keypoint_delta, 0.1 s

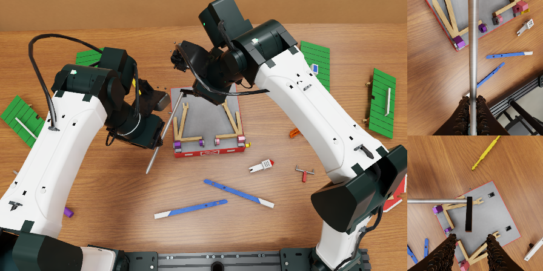R -9 546 322, -42 88 21, 36 -5 93, 30. L -110 588 202, 36 93 -6, 87 -35 -35, 7. Camera 789, 0 94 35, 100 0 0

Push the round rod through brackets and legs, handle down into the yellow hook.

R492519501505504491508505499 L500500500494502502506498498
